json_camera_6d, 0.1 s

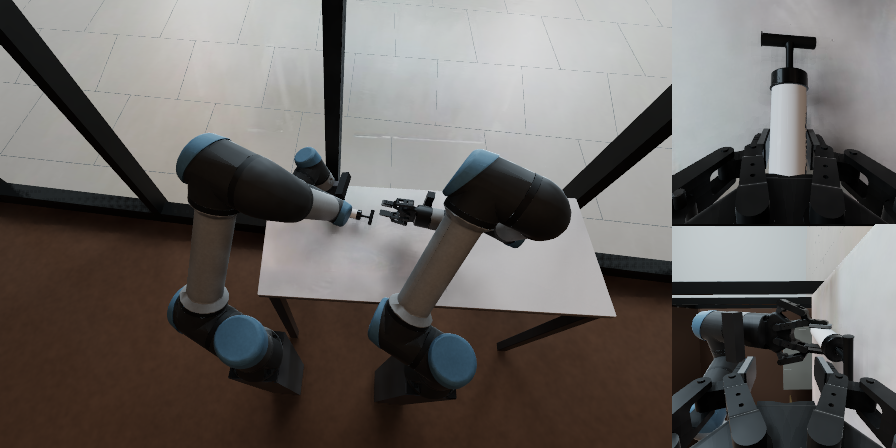R 170 -54 1211, -97 -22 12, 0 48 88, 55. L 23 -52 1284, 40 53 75, -26 85 -47, 32. Camera 1144, 1 -47 -88
{"right": {"position": [0.170, -0.054, 1.211], "rotation": [0.250, -0.848, 0.466, 0.002, 0.482, 0.876], "gripper": 0.055}, "left": {"position": [0.023, -0.052, 1.284], "rotation": [0.880, 0.009, -0.474, -0.259, 0.846, -0.466], "gripper": 0.032}}

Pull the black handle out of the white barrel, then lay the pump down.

{"right": {"position": [0.162, -0.059, 1.212], "rotation": [0.256, -0.847, 0.466, 0.002, 0.482, 0.876], "gripper": 0.055}, "left": {"position": [0.015, -0.083, 1.244], "rotation": [0.880, 0.010, -0.476, -0.259, 0.849, -0.461], "gripper": 0.000}}
